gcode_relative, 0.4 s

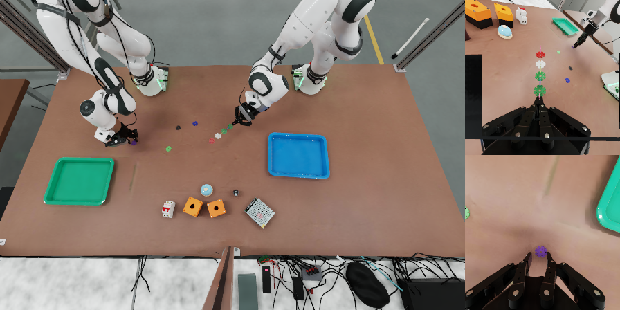R 391 -580 27, 0 0 -100, 33 -95 1, 38. L 323 28 110, 16 -66 -74, -70 -60 39, 2. Camera 848 29 1043, -34 -1 -94, 0 100 -1

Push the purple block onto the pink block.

T1 G91 G1 X0.1 Y0.6 Z0.7 A0.0 B0.1 C-0.3 S37.6
T2 G91 G1 X-0.5 Y-0.8 Z0.0 A-0.2 B0.1 C-0.1 S0.0
